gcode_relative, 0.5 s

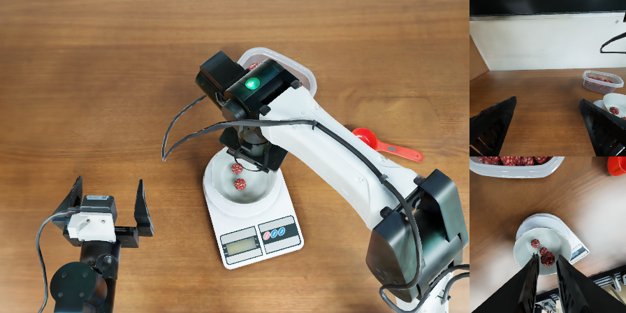R 308 8 131, 4 -3 -100, -50 -87 0, 21. L 244 240 171, 99 -1 -10, -2 -100 -2, 95. Camera 29 35 897, 34 1 -94, 0 -100 -1

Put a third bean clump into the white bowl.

T1 G91 G1 X-0.2 Y-1.8 Z-29.3 A-0.1 B-0.1 C-0.4 S19.8
T2 G91 G1 X0.0 Y0.0 Z0.0 A0.0 B0.0 C0.0 S95.2
